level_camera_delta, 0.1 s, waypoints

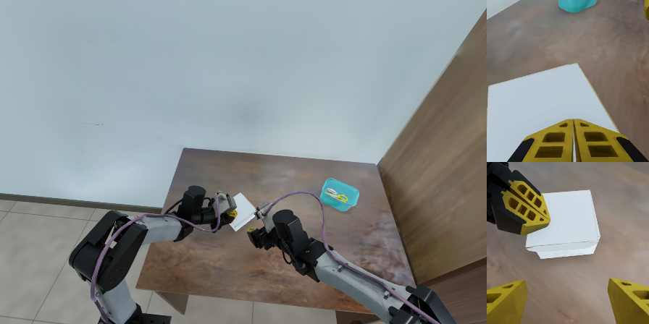R 75 743 346, -46 61 64, 81 0 59, 64. L -13 787 407, 85 44 29, 32 1 -95, 0. Camera 864, 2 77 64, 100 -3 0

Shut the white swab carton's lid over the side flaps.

R500499501500501501499 L490480493497499503500
